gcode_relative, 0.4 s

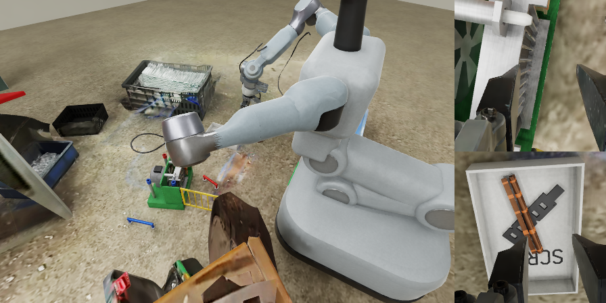R 432 -264 239, 17 2 -99, -11 99 0, 28. L 514 199 222, 26 -26 -93, -82 -56 -7, 33. Camera -36 773 1090, 34 -62 -71, -88 -48 0

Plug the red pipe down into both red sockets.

T1 G91 G1 X0.0 Y0.0 Z0.0 A0.0 B0.0 C0.0 S27.6
T2 G91 G1 X-13.0 Y-11.1 Z-6.7 A0.5 B-2.0 C4.7 S32.4
